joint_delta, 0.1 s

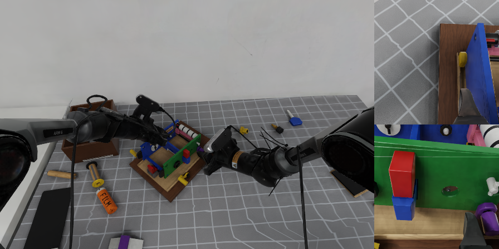R joints 32 126 -51 -20 -44 7, 388 0 36, 57 65 -49, 75 -67 -2, 30. L joints -13 111 -59 -67 20 86, 424 136 88, 47 -43 -77, -66 -75 2, 27. Camera 11 38 597, 66 2 -75, 0 -100 -3

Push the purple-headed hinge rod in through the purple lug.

R500500500500500500496 L500500500501500500501
